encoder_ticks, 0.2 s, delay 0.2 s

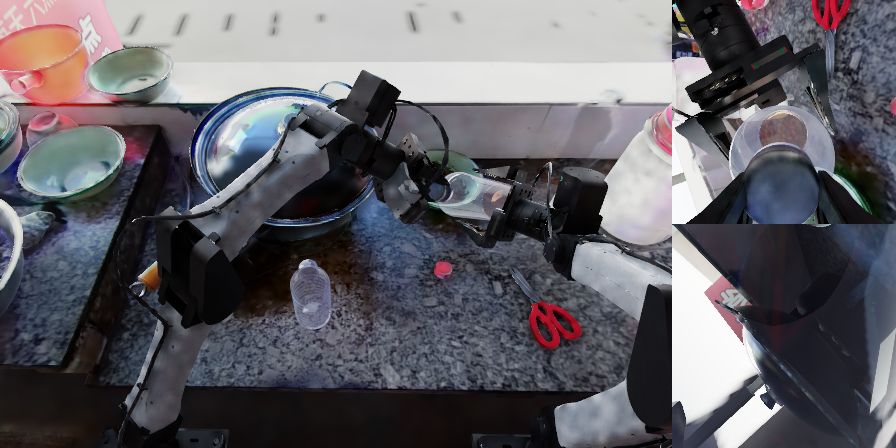R joints -6 86 45 15 -49 109, 401 -222 193, 66 69 -29, -61 28 -74, 97. L joints -40 130 136 -53 40 111, 361 -139 263, -2 -83 -56, -23 55 -81, 34. Camera -116 9 791, 60 2 -80, 2 -100 -1
1985,3022,2559,2217,1495,3294,97,1588,3527,3590,1450,2507,3307,34

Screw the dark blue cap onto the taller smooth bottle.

1879,3010,2510,2257,1364,3266,98,1587,3523,3591,1443,2505,3301,25
